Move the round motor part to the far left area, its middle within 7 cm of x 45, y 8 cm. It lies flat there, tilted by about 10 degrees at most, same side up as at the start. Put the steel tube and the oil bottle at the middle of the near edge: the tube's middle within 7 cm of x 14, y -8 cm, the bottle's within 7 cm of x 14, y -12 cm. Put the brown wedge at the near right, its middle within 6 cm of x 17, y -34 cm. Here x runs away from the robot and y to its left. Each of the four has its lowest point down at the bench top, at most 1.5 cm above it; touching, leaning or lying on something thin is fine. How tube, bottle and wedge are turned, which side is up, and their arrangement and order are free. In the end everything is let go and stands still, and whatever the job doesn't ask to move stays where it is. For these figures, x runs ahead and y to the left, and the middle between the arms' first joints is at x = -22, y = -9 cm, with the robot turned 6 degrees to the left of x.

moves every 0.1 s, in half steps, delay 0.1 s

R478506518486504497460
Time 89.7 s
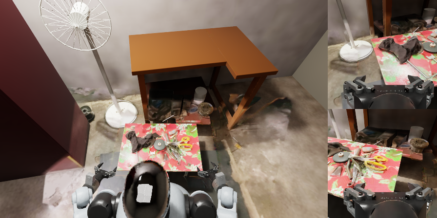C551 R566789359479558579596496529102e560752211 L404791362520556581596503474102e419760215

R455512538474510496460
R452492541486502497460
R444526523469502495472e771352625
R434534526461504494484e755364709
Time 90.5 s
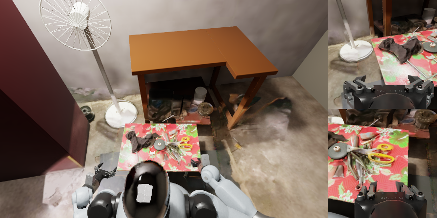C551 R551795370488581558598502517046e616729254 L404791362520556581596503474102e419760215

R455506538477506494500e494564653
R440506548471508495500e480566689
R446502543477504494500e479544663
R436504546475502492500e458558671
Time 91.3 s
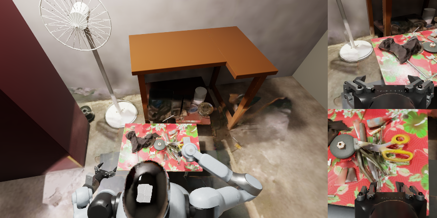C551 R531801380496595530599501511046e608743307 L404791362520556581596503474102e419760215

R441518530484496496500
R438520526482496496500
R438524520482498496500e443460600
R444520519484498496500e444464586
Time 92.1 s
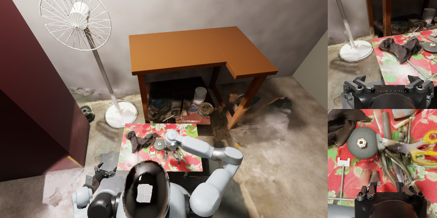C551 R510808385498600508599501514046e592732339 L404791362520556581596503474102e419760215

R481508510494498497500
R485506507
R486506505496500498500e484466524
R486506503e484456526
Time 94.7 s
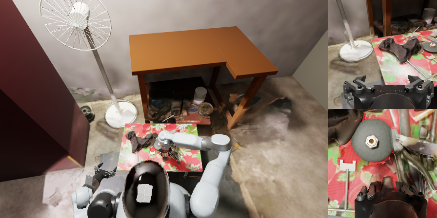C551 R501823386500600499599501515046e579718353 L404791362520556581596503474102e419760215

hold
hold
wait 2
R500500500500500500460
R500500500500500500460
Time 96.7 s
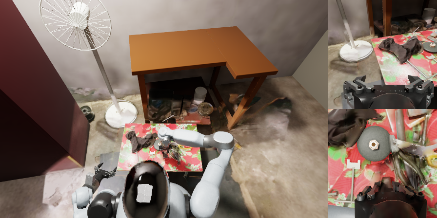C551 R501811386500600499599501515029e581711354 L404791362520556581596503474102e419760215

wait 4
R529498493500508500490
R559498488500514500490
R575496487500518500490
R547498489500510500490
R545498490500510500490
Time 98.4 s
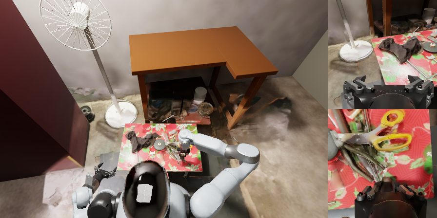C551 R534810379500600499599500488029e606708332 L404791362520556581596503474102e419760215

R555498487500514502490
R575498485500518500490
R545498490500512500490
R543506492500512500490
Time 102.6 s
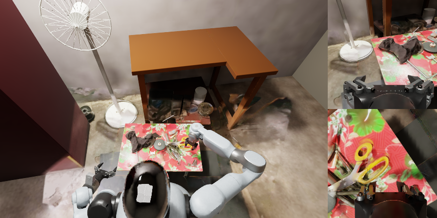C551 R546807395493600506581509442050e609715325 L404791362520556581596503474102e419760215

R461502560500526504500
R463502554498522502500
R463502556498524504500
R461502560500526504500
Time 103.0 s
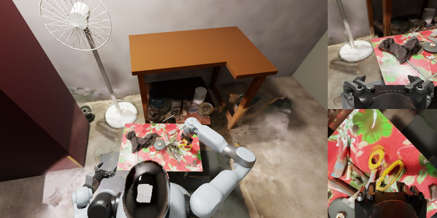C551 R539807406492599508569511429050e602722334 L404791362520556581596503474102e419760215

R463502556500524502500
R463500556500522502500e449540535
R462498562500526504500e441546534
R459502552499524506500
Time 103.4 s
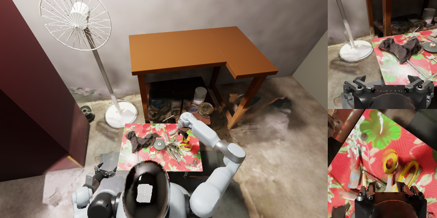C551 R532807418493599510556512418050e592727342 L404791362520556581596503474102e419760215

R463506552496524502500
R465504556496524500500
R467502553498522500500e433524534
R483500534500514500500e455526516
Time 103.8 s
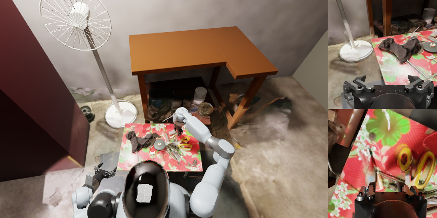C551 R525808428493599509542511410050e581730349 L404791362520556581596503474102e419760215

R478510520496512502500
R484514522496512500500
R482510524496510498500
R488506521498510498500
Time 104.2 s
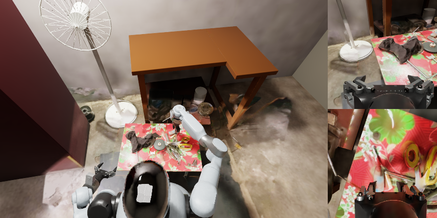C551 R522809433493599508534510406050e572733352 L404791362520556581596503474102e419760215

R490504517498508498500e469510509
R493504513e474512506
R487506509498504502500
R493506509498506500500
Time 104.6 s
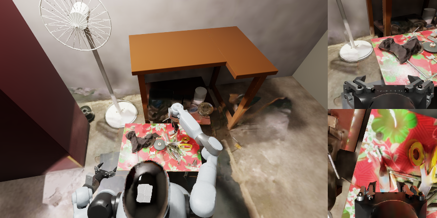C551 R520810437495600507530508405050e566734355 L404791362520556581596503474102e419760215

R493506509500506500500
R491502511500506500500
R493500509
R497498506
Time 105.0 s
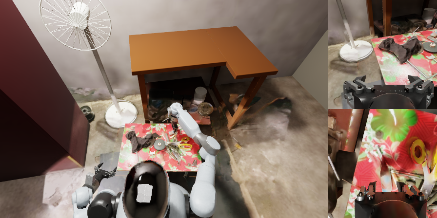C551 R519811438495600506526507404050e564734356 L404791362520556581596503474102e419760215

R498498504
hold
R496498502
R498498502
R498498502
R498498502
R498498502
R498498502
hold
R498518502496492498500
R498532500493488495500
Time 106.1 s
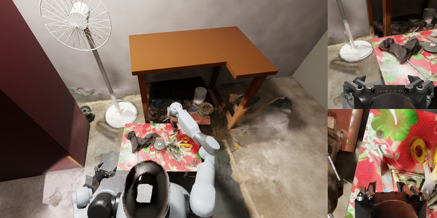C551 R519812438495600506527507404050e563734356 L404791362520556581596503474102e419760215

R500534496493490495500
R502528498496494496500
R504526500496496498500
R500524498
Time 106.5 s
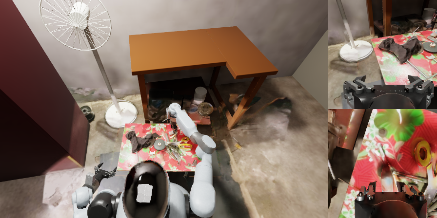C551 R519817439497600502533503406050e558734357 L404791362520556581596503474102e419760215

R500520496498498498500
R499520494
R500518496498496498500
R502518496
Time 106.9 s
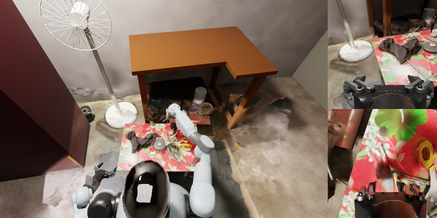C551 R519820439498600502534502406050e556735358 L404791362520556581596503474102e419760215

R500518496
R500514496
R500510496e490510499
R500506496e490508499
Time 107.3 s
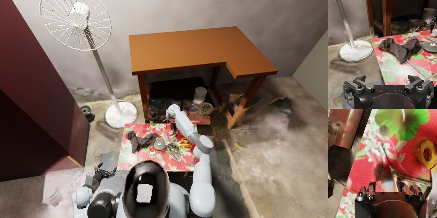C551 R519822439499600501535502406050e555736358 L404791362520556581596503474102e419760215

R495506492
R497504494
R500502496
R500502496
R498502496
R498504496
R500504498
R500502498
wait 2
R498502498498498500460
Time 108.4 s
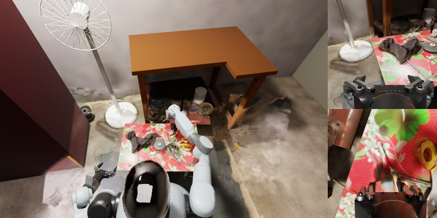C551 R519822438499600501535501406050e554737357 L404791362520556581596503474102e419760215

R498502498498498500460
R500500500498500500461
R500498500500500500470
R500498500500500500470
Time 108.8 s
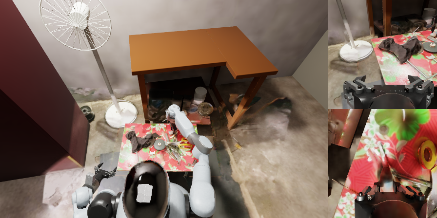C551 R519823438498600500536501407031e554736358 L404791362520556581596503474102e419760215

R500500500500500500470
hold
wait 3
R500452500515500507490
R498402502528500515490
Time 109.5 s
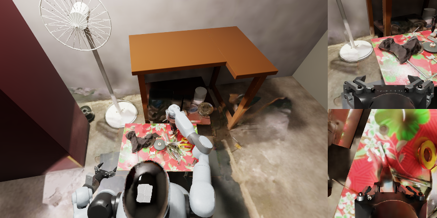C551 R518821438498600502535502406031e556736357 L404791362520556581596503474102e419760215

R500424502521498512490
R494472499509496505490
R494502497
hold
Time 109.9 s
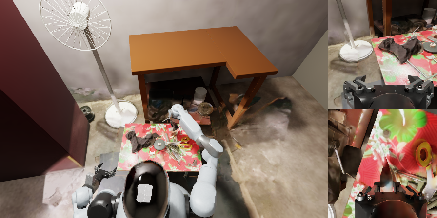C551 R518810439492599512536514408031e568737353 L404791362520556581596503474102e419760215

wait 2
R497494470500486498490
R492488440498472496490
R491490449498476498490
R489492449504474500490
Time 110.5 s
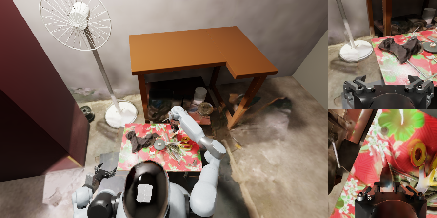C551 R518809432492599511546514412031e573737350 L404791362520556581596503474102e419760215

R492492434506468501490
R493498446504476502490
R491500447502474502490
R488498435502468500490
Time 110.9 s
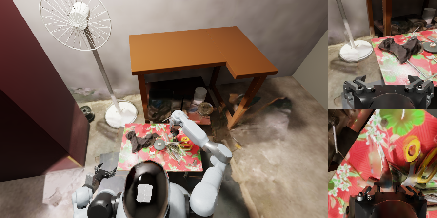C551 R516807422488599512561516422031e580739345 L404791362520556581596503474102e419760215

R491500449502476498490
R491502445500474498490
R492502432500468496490e531484485
R495504446500476496490e527478491
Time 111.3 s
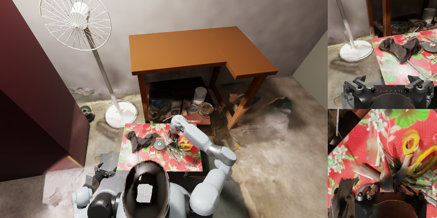C551 R514807412487599510575517436031e586739341 L404791362520556581596503474102e419760215

R493500448500474496490
R492498438499468494490
R493500448500476496490
R491502447500474496490
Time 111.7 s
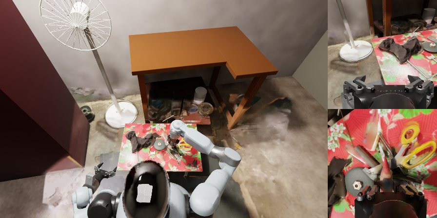C551 R513807401488599507586514451031e590736339 L404791362520556581596503474102e419760215

R494502434500468496490e523476492
R493502444500476496490e520470498
R495498448502476496490
R492498438500468496490
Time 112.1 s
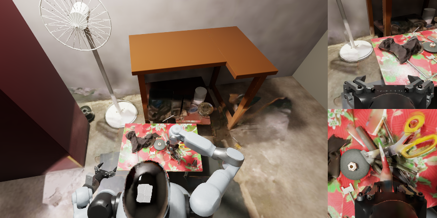C551 R511808390489599505594512468031e594733338 L404791362520556581596503474102e419760215

R493500448500474496490
R493502446499474494490e509470505
R494502434499468494490e509462509
R495500450499476494490
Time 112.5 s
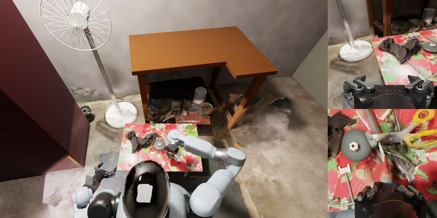C551 R509808379491600503599509487031e595730337 L404791362520556581596503474102e419760215

R495510452497476490490
R495520446495472486490
R492518457497478490490e485468528
R496526478500492496490e492464521
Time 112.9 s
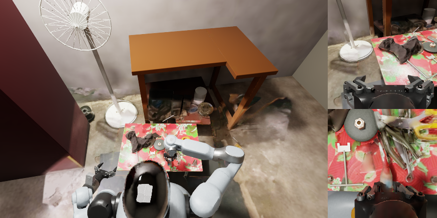C551 R508811369497600499600503504031e594728340 L404791362520556581596503474102e419760215

R504532496
R503536494
R501530492
R501524492e491484513
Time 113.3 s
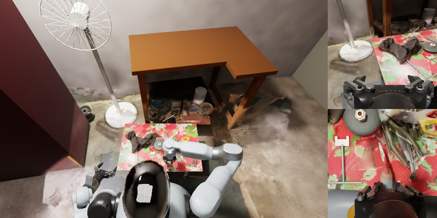C551 R508816368498600500600502506031e593724342 L404791362520556581596503474102e419760215

R499520494e490476517
R504514502500498496490
R502512502
R500512500
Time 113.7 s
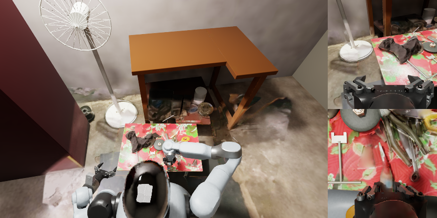C551 R507820366499600499600501507031e592722344 L404791362520556581596503474102e419760215

R502514498
R501514494e495490509
R500510496e495486509
hold
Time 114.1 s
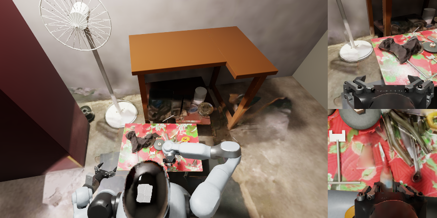C551 R507822366499600498600501507031e591722344 L404791362520556581596503474102e419760215

hold
hold
hold
R500498500500502500514
R500498500500502500513
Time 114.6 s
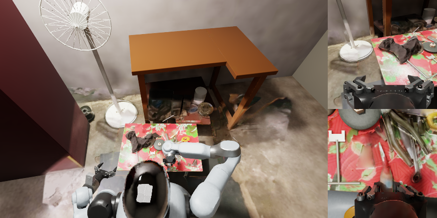C551 R508823366499600499600501507031e590721345 L404791362520556581596503474102e419760215

R500498500500500500511
hold
hold
hold
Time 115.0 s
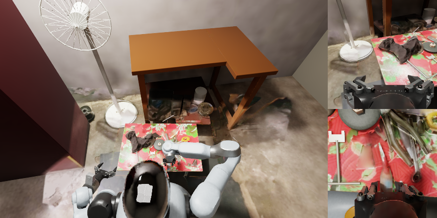C551 R507822366499600499600501506042e591720345 L404791362520556581596503474102e419760215

R498458504
R497418506
R484412540512502501500
R473430559520504500500
R466462566526504500500
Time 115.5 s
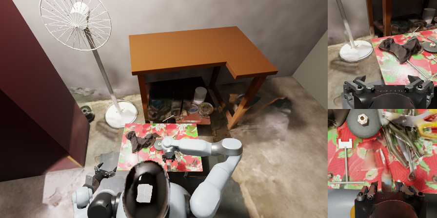C551 R507811368500600500600500505042e591716346 L404791362520556581596503474102e419760215

R464484568528506499500
R474498543518504500500e472484523
R474500545520504500500e470482523
R476496563528508497500
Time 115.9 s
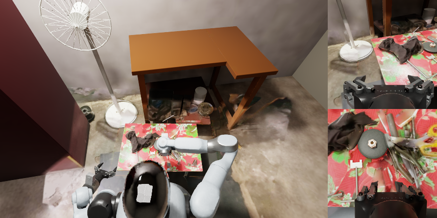C551 R500806382500598519600500501042e585713351 L404791362520556581596503474102e419760215

R476498544520506498500
R478504540518504498500
R478506548520506498500e460486524
R478510540518506498500e458478524
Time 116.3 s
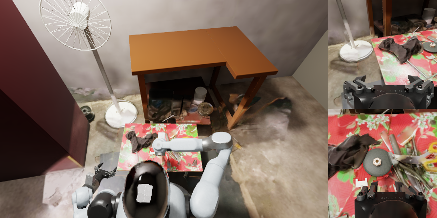C551 R494805393502594535600500496042e578712355 L404791362520556581596503474102e419760215

R489502529512502499500
R492506521510502499500
R492510525510502499500
R490514519508502499500e469480515
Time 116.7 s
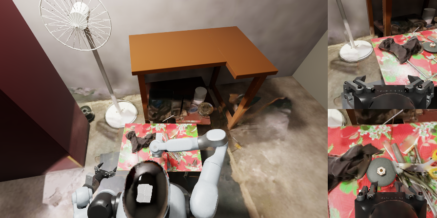C551 R491805399503590544600500494042e573710358 L404791362520556581596503474102e419760215

R491512515508502499500e469474515
R496504516508502497500
R497506514506502497500
R497506512506502499500
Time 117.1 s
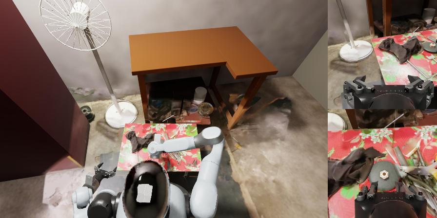C551 R489807402504587548600500493042e568707360 L404791362520556581596503474102e419760215

R497508508e485486507
R497508506504502500500e481484508
R499500514506500499500
R501502506
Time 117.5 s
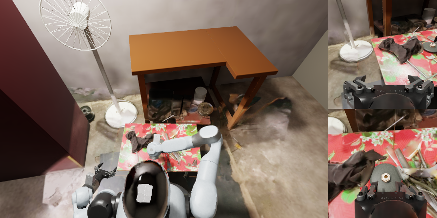C551 R489808404504586551600500491042e565706361 L404791362520556581596503474102e419760215

hold
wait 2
R503516512500502500500
R502528520500504500500
R504534518
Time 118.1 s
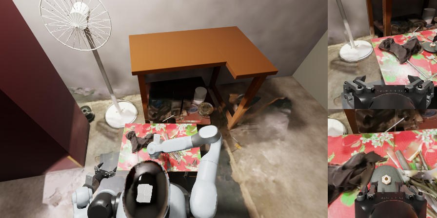C551 R489809406504585552600500491042e564706362 L404791362520556581596503474102e419760215

R501530514500502498500
R503524512
R501520508
R501516506500502500500
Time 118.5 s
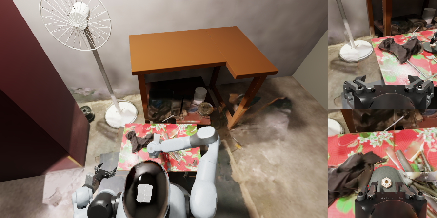C551 R489814409506585552599500490042e562709362 L404791362520556581596503474102e419760215

R500514504
R498514504
R500514504
R500514504498502500500
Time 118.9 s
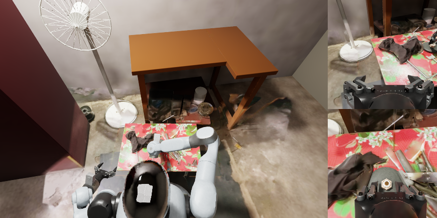C551 R489816411506585552599500489042e562710362 L404791362520556581596503474102e419760215

R500510502
R498506498
R496502496
R496502496
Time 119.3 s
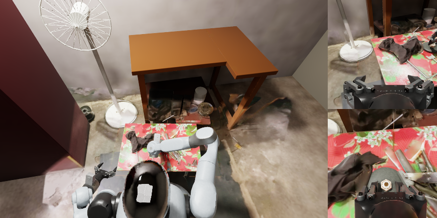C551 R490818411507585552599499488042e561711362 L404791362520556581596503474102e419760215

R498502496
R498502496
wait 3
R498500498500500500460
R498500500500500500460
R500500500500500500469
R498500500500500500476
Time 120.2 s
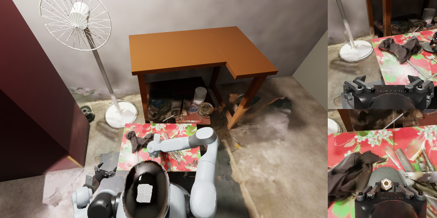C551 R490818411507585551599499488025e561712362 L404791362520556581596503474102e419760215

R498500500500500500476
R500500500500500500476
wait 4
R500452500
R500404500
R495414515
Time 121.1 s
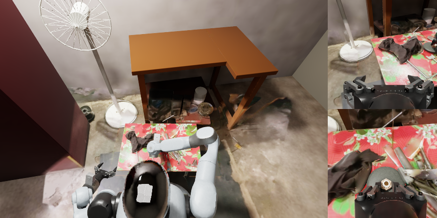C551 R490814409507587549599499488025e562710362 L404791362520556581596503474102e419760215

R494454519506500501490
R500492504
R500494504e506504497
R500494504e506504497
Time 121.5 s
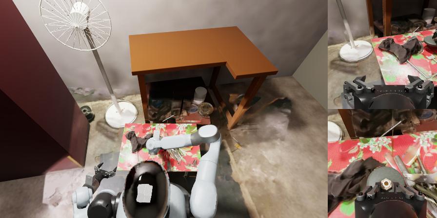C551 R489806410507586551599499488025e564705362 L404791362520556581596503474102e419760215

R500494504
R501494506
R501494506
R501494506
R501494506
R501494506
R501494506
R501496506
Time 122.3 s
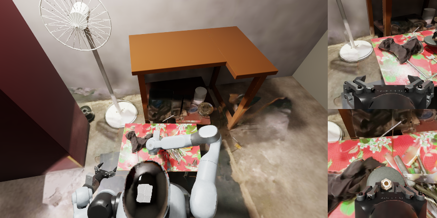C551 R489806410507586551599499488025e564706362 L404791362520556581596503474102e419760215

R500496504
R500498502
R500498502
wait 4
R499484528500488500490
R497468555500478500490
R502460566502480502490
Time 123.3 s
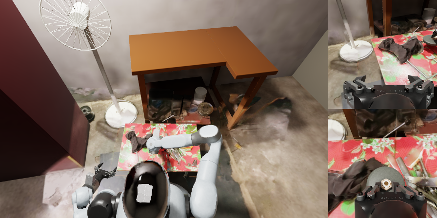C551 R488805413504586551600499494025e565705361 L404791362520556581596503474102e419760215

R494466567502480502490
R486472568502478500490
R488472565502480500490e508498497
R478480564502480502490e500508500
